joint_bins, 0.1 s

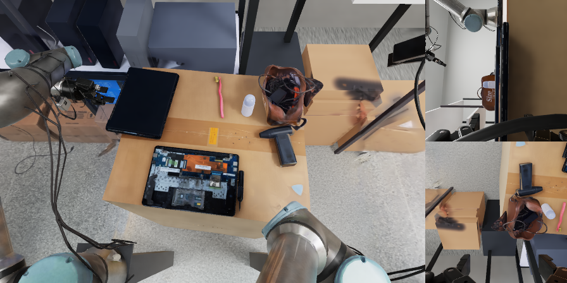R joints 45 -127 109 -95 -70 -41, 377 -365 445, 50 -2 -86, 1 100 -1, 88. L joints 108 -20 54 -33 -152 91, 602 394 11, -17 -99 1, -1 -1 -100, 60. Camera 73 -8 769, 41 0 -91, 1 -100 0

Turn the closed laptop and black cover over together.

128 128 128 128 128 128 255 126 125 134 125 126 128 174
